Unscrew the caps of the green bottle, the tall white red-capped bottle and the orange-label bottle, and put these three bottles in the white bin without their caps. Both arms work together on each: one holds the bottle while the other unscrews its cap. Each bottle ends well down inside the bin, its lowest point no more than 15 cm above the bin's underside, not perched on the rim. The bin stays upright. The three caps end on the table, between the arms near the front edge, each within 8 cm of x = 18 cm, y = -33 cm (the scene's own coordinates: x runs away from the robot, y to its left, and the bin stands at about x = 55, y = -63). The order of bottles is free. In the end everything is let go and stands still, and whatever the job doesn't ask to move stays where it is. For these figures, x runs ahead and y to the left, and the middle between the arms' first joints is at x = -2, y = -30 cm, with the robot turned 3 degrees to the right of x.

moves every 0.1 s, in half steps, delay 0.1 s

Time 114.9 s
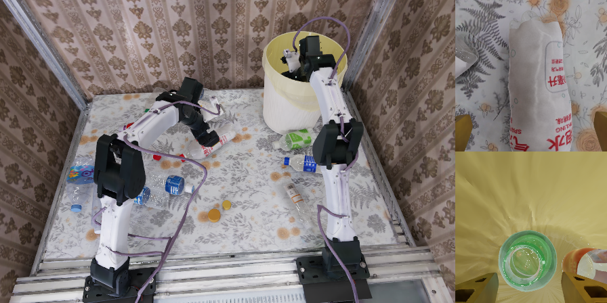C557 R554677440478581555594502535047 L484692397537588529546510412092

R506490500 L502498504
R506476502506504498500 L504496504
R506472504506504498500 L502496504
R506472504506504498500 L502498504
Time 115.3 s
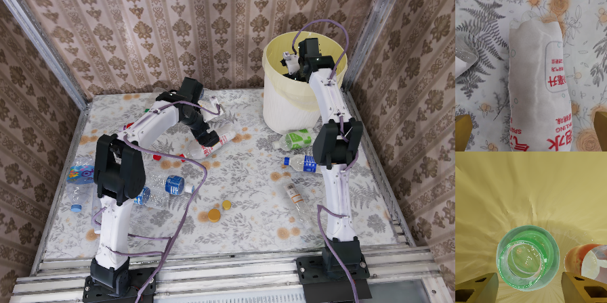C557 R554680439478582553594503535047 L484692397537588529546510412092

R506470504508504499500 L502498504
R506482500 L502496504
R506488498 L502498504
R506476502504504498500 L502498504
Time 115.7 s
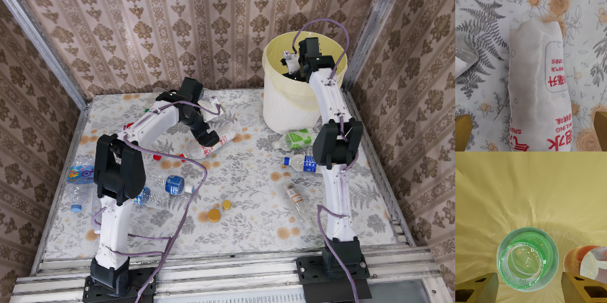C557 R554680439478582553594503535047 L484692397537588529546510412092

R506468504508504499500 L502498504
R506468504508504499500 L502496504
R506488500 L502498504
R506482500 L502496504
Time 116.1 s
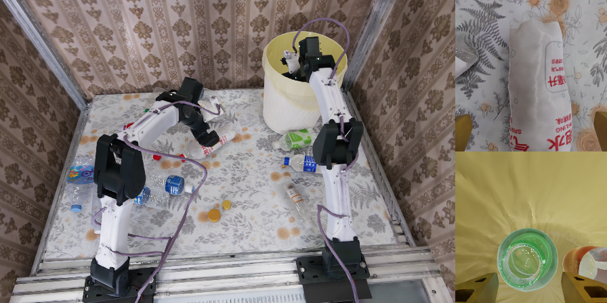C557 R554679440478581554594502535047 L484692397537588529546510412092

R506480502504504498500 L502498504
R506478502504504498500 L502498504
R506476502506504498500 L502496504
R506482502 L502496504
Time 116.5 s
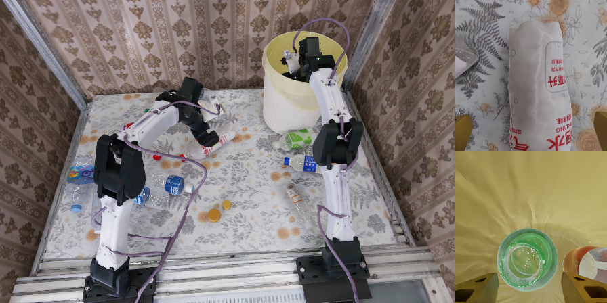C557 R554679440478581554594502535047 L484692397537588529546510412092

R506488498 L502498504
R506480500 L502498504
R506474502506504498500 L502498504
R506466504508504499500 L502498504
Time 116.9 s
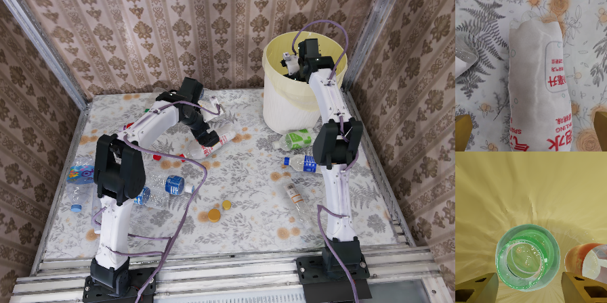C557 R554681439478582552594503535047 L484692397537588529546510412092

R506464506508504499500 L502498504
R506464506508504499500 L502496504
R506468504508504499500 L502498504
R506490498 L502498504
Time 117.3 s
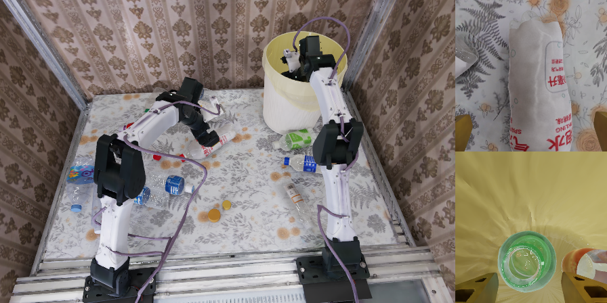C557 R554677440478580555594502535047 L484692397537588529546510412092

R506498496 L502498504
R506486500 L502498504
R506484500 L502498504
R506484500 L502498504
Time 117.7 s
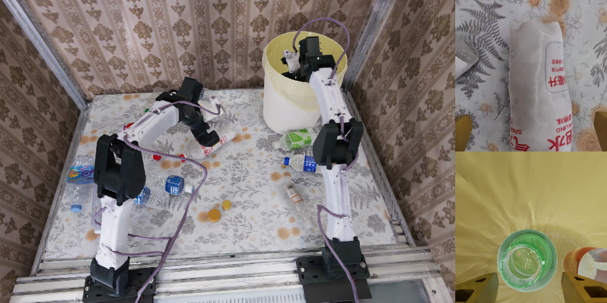C557 R554678440478581554594502535047 L484692397537588529546510412092

R506484500 L502498502
R506484500
R506484500
R506486500
R504486500
R504486500
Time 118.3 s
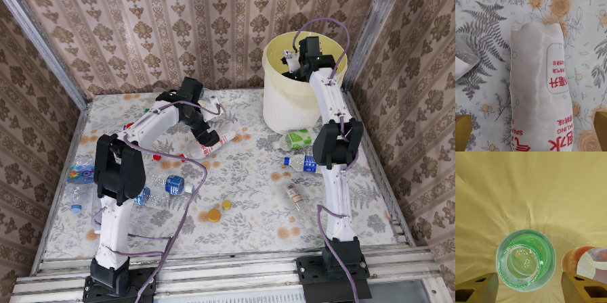C557 R554678440479581554594502534047 L484692397537588529546510412092

R502486500
R502486498
R502468498506502500500 L500520502496502504500
R502452496508502501500 L502542502490502505500
R502418494516500501500 L500568498484502507500
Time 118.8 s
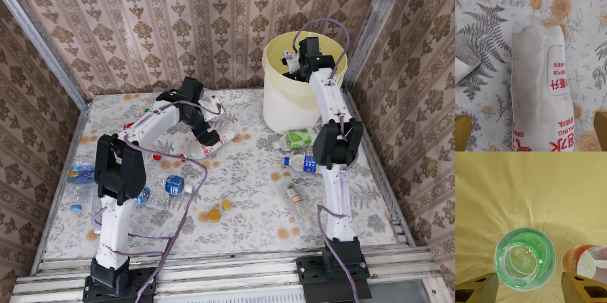C557 R554679440479582554594502534047 L485692398537588530546511412092

R503388490522500501500 L495586488479502509500
R503368488526500502500 L491588479477502511500
R501364484526500502500 L491570477479502509500
R501376482524500502500 L491556477484502507500
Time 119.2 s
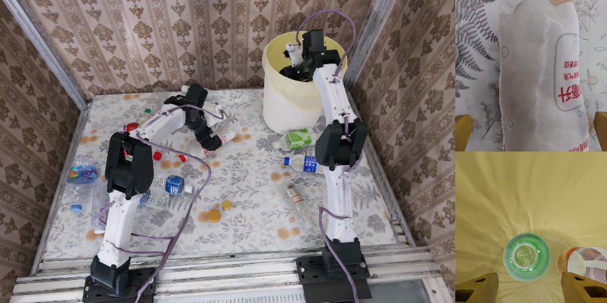C557 R554667439479577560594500534047 L485704399535591523545506411092

R501388480522500501500 L489546477484502507500
R501410482518500501500 L491534477486502505500
R498406470516498505500 L491536477486502507500
R497406460513496509500 L490536475486502507500
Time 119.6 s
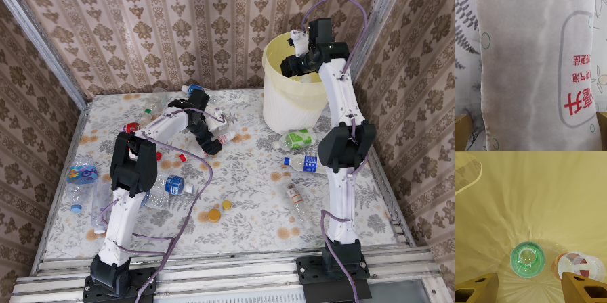C557 R554653437478572566594497534047 L485711398533592520545503411092

R493406453511496511500 L490536475486502507500
R490426463509494511500 L490530475488502505500
R485430455507492514500 L490524475488502505500
R484438443501490518500 L490522475488502505500
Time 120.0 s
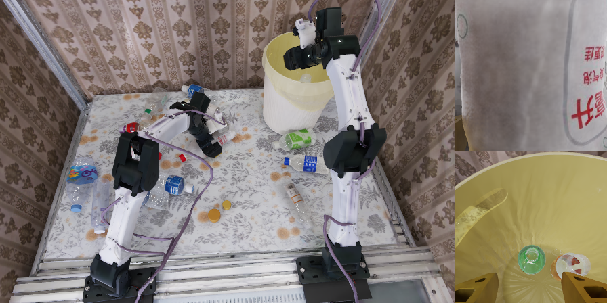C557 R554641431476566571594498535047 L485714398532593518545501411092

R482432433501488520500 L490526475488502505500
R485438445501490518500 L490526475488502505500
R482448435501490516500 L490526475488502505500
R475460424499488516500 L490526475488502505500
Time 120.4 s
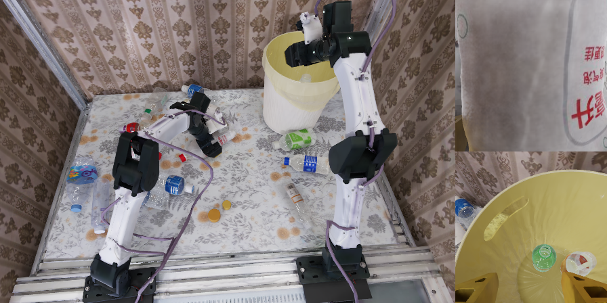C557 R551631424468563571592503538047 L485714398532593518545501411092

R469466420499488516500 L490526475488502505500
R459460425509488515500 L490524475488502505460
R450466429515488513500 L491524477490502505460
R440480428515488511500 L491522479490502505460
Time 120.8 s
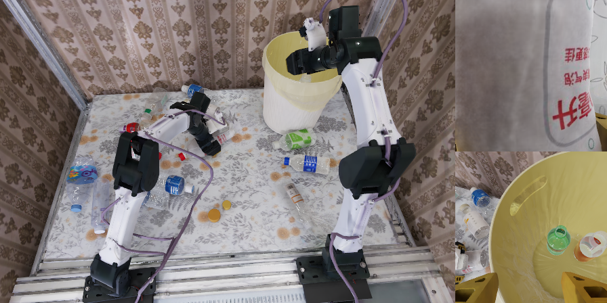C557 R550630411464565567591510540047 L485714398532593517545501411075

R447476455515490509500 L489522479490502505460
R449476459518490507506 L489512477490502503460
R451482455518492507506 L488502475492502503460
R448496437514492507500 L488492473494502504490
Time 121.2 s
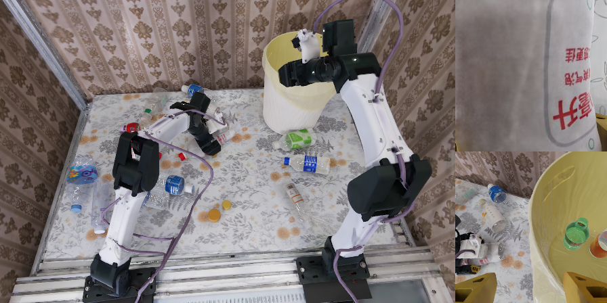C557 R543630402459563567589511544049 L485714398532593517545501411074

R457486451516496505500 L488492473494502504490
R461480455518498505500 L484466467498502502490
R461484453518498505500 L482442463500502500490
R456498441514498505500 L481418459504500498490
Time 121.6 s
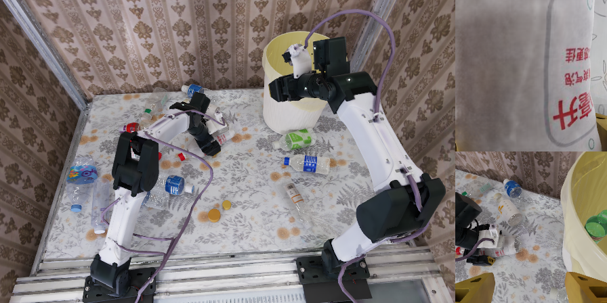C557 R535632390455560566587512549052 L484714397532593517545501411074

R463492456512498505500 L486414473506500496490
R465488456514498505505 L489392481512500495490
R463492454516500505505 L493372490519498491490
R456502439514498505500 L493362488521498489490
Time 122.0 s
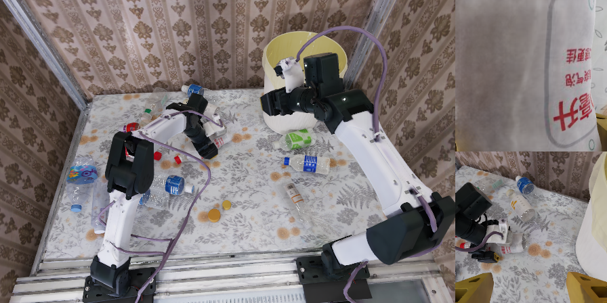C557 R528634380452558566585511552055 L482710392531594515545499411074

R465496454512500505500 L493376490519496491490
R469490458514500505500 L495394490513492491490
R467494456514502505500 L493412486505484490490
R458504441512500505500 L493420482501480490490
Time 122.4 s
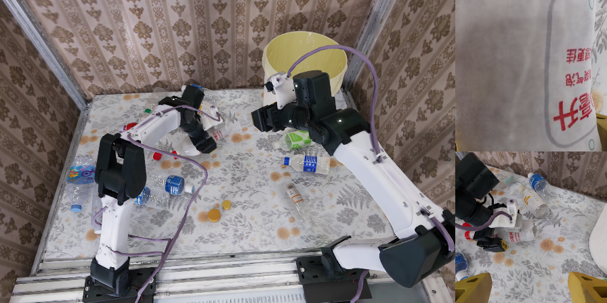C557 R522636370450557565583510555056 L482699391533592520546503411074

R467498456512502505500 L495422484501482490490
R471494458512504507500 L497420486501478490490
R469496456512504507500 L499422486499474488490
R460502441512502507500 L501422486497470486490
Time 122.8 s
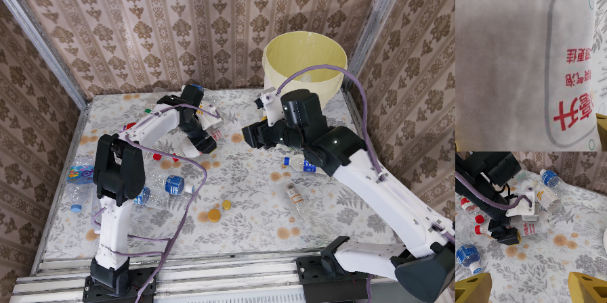C557 R515638359448555565581509558056 L481698389532593518554497416074

R469498458510502507500 L503420490501476488490
R470496460512504507506 L504416492501474486490
R469498458512506507506 L504412492501470484490
R462504443512504507500 L506408492499468484490
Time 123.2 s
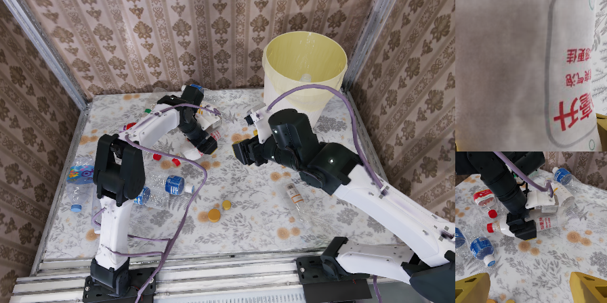C557 R510639351446554564579509560059 L480698387531594515562492422074

R467500452510504507500 L508404493497462482490
R478496469509508509500 L509402489493456480490
R491492489482534539500 L509404485491452479490
R498492502453556571500 L509402483489450477490
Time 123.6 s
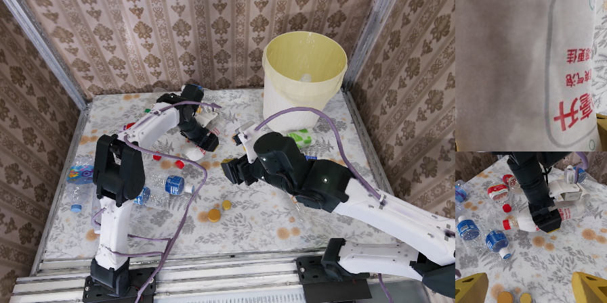C557 R503642339443553563578508563062 L480696386530594514576485437074

R503490508430572596500 L511402483487450477490
R501490508419580609500 L513400483488450475490
R500488506412582617500 L513402481488448475490
R500490506410584619500 L511406479486448475490
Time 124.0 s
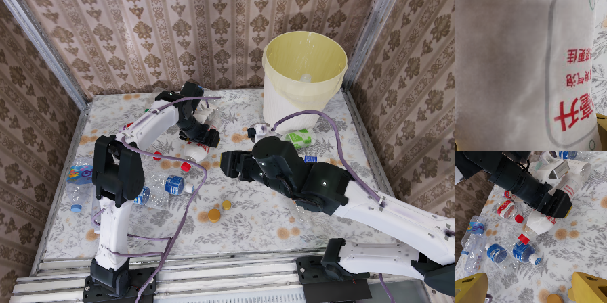C557 R503642339444551565582548533062 L480694385531594512587477456074

R500492506408584620500 L511406477486448475490
R500494506406584620500 L511404479486448475490
R502494504432562588500 L511402479488448475490
R502494504460540556500 L511402479487448477490
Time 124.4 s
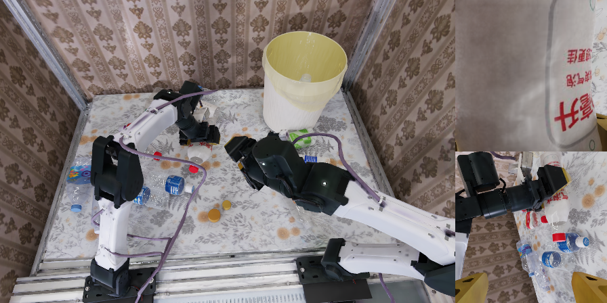C557 R504642340443550565539586468062 L481691382533594508594468485074

R502494504482522531500 L511402479487448477490
R502494504493512518500 L509406479485448477490
R502496504499508510500 L511408479486450475490
R502496504502506506500 L511406479486450475490
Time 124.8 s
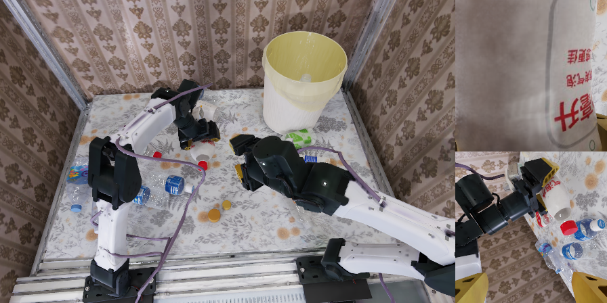C557 R504642340443550566521586453062 L481689380535593507593464509074

R500496504504504504500 L509406479486448475490
R502496504504504504500 L508406476485448477490
R502496504504502502500 L506410474485448477490
R500496504504502502500 L504414472483448477490
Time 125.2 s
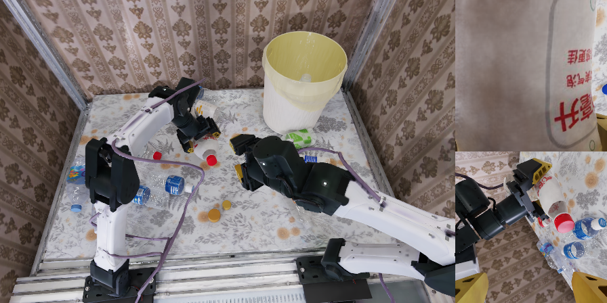C557 R504642340443550566519585451062 L482684378539592506584461538074

R495502512504504500500 L504420470483450477490
R491510519502506498500 L504428470481450479490
R484518529500506494500 L502434474487462481490
R480522535499508492500 L501438478493472484490
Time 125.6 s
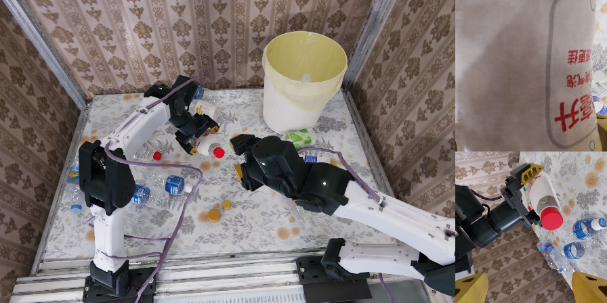C557 R504642340443550566519585451062 L482681376542590506572462558074

R480518535500508494500 L501442480497482486490
R484502533502508498500 L501442482501486488490
R488488531504508500500 L499442484503490488490
R488484531506508502500 L499442484505494488490
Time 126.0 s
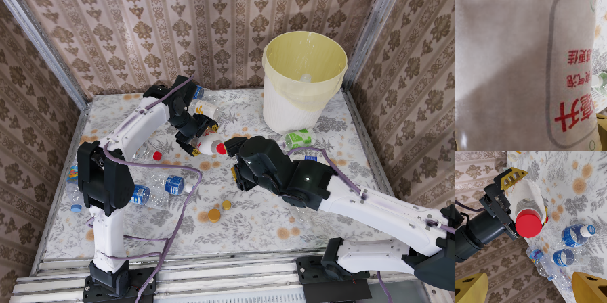C557 R501649343448556564524582448062 L483680375543590505564465569074

R490488529504506502500 L499442484507496488490
R490494529504506500500 L499442484507498488490
R490494529504506500500 L499442486509498489490
R489490523504504500500 L499442486509498491490
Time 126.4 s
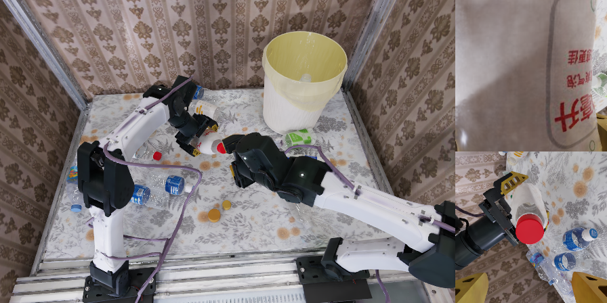C557 R500650345450558564524581447062 L483680375544590505563465570074

R491486519506504502500 L499442486509498491490
R493482518506504504500 L499442486509498491490
R495484516506504504500 L499442486509498491490
R493482516506504504500 L499442486509498491490
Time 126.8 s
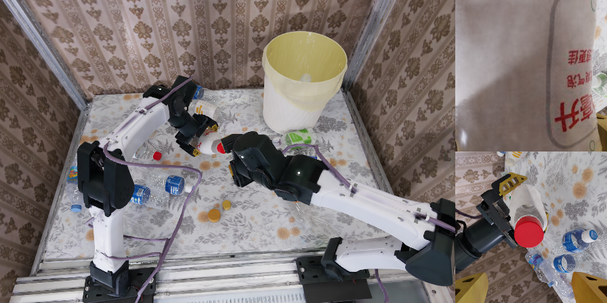C557 R500650346450558564525581446062 L483680374544590505562465570074

R493484516506504504500 L499442486509498491490
R495484516506504502500 L499442486509500491490
R495484516506504502500 L499442486509500491490
R495484516506504502500 L501446488509500491490
R495484516506504502500 L501454490507500490490
R495484516506504502500 L499458490506500492490
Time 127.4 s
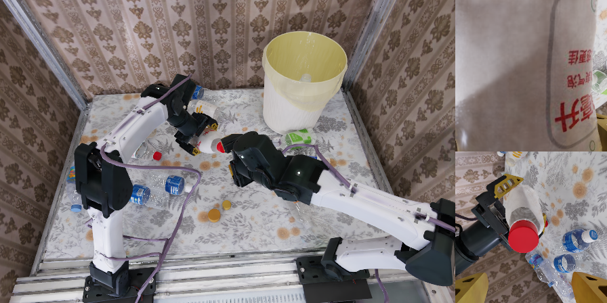C557 R500650346450558564525581446062 L483678374545589506562464570074

R495486514506504502500 L499460490506500492490
R497490512 L499460490506500492490
R499496508 L499460490506500492490
R500496506 L499460490506500492490
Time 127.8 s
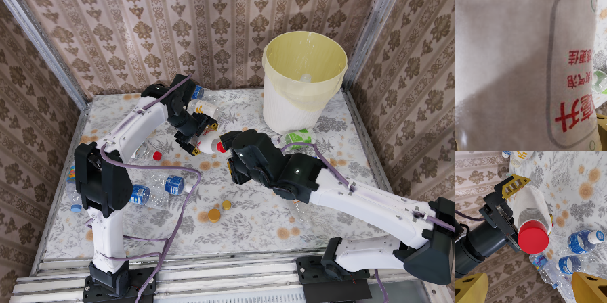C557 R499649347450556566523582447062 L483678374545589506562464570074

R500498504 L499460490506500492490
L497460490506500492490
L497460488506500492490
L499460488506500492490
L499458490506498492490
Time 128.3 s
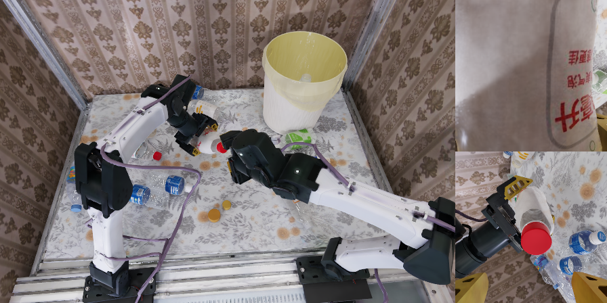C557 R499648347450556566523582448062 L483678374545589506562464570074

L499456492506498492490
L499456492506500492490
L499456492508500493490
L499456492508500493490
L499456492508500493490
R498504504 L498476496504500496490
R497508508498500498500 L500496500500500500490
R493516516496502496500 L500496500
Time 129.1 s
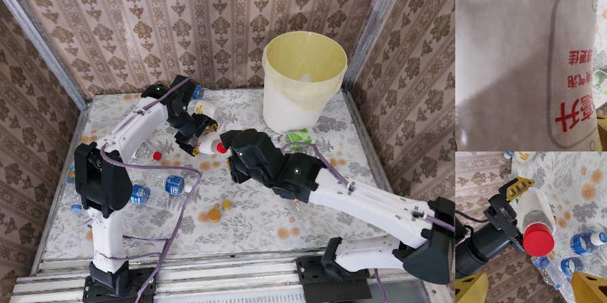C557 R499648348451556567522582448062 L483678374545589506562464570074

R489522521494502494500 L500494500
R487524523495502492500 L500494500
R489524521495502492500 L500492502
R489524519494502494500 L500492502
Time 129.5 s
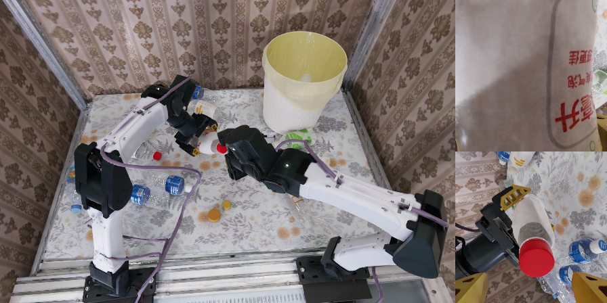C557 R498652352455559567524580445062 L483678374545589506562464570074

R491524519494502494500 L500492502
R493522518496502494500 L502494502
R493518514496502496500 L500492502
R496510506 L500494502
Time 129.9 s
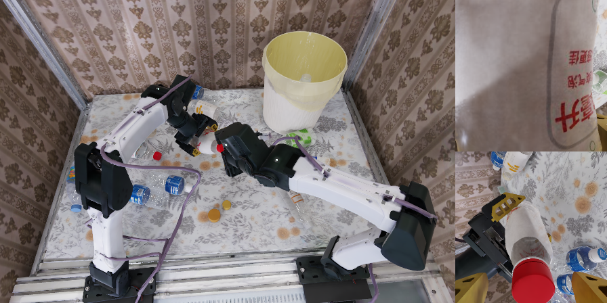C557 R496656355458562566525578443062 L483678374545589506562464570074

R498502502 L500492502
L500492502
L500494502
L500492502
R500500500500498500490 L500494502
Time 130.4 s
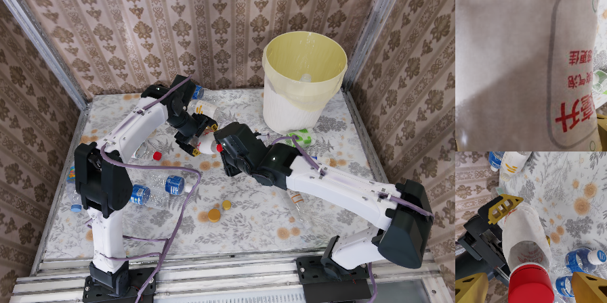C557 R496657356459563566526578442062 L483678374545589506562464570074

R500500500498498500490 L500494502
R500500500498498498494 L500492502
L500494502
R498504494 L500494502
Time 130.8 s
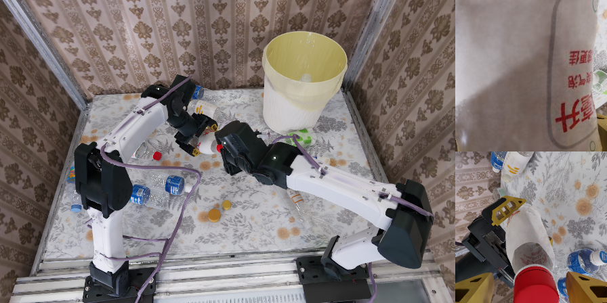C557 R496656357459562567525578443053 L483678374545589506562464570074

R500510494 L500492502
R500512494498498496460 L500492502
R500512494498498496460 L502494502
R498508494498498498465 L500494500
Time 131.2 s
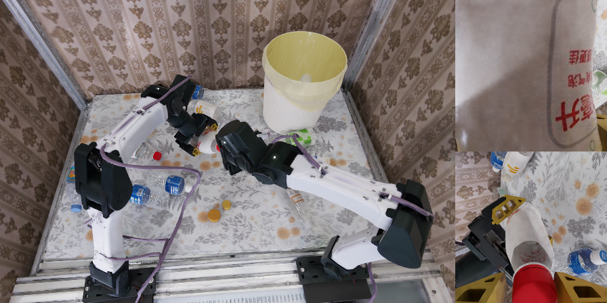C557 R496656356459563566525578442032 L483678374545589506561464571074

R498504496500498500472 L500496498
R498504496500498500472 L502496498
R498504496500498500472 L500496498
R498504496518470467490 L500496498
R498504496538440436490 L502496498
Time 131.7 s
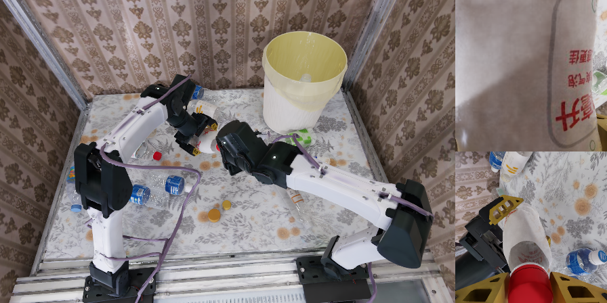C557 R496656356459563566526577443029 L483678374545589506561464571074

R498504496556416407490 L502496498
R498506496565400392490 L500496498
R499508492568392382490 L500496496
R499512490568388376490 L500496496502506500490
